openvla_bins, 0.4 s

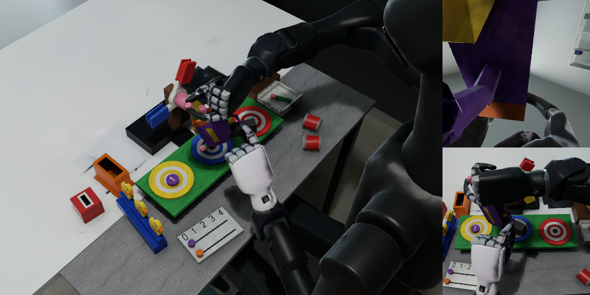R -68 -85 975, -100 7 -7, 10 83 -55, 14, tips 12 101 167, 13 135 184, -2 93 119, -22 96 123, -41 100 123. L 50 -35 1072, -13 -81 57, -9 -56 -82, 28, tips 31 107 165, 32 157 173, 30 105 106, 50 108 102, 68 113 99. Camera 1036, 0 -62 -78

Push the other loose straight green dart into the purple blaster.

131 131 135 115 108 96 0 128 128 128 128 128 128 128 128 128 128 128 128 128 128 128 129 128 128 128 128 128 12 128 128 128 128 128 128 128 128 128 128 128 128 128 128 128
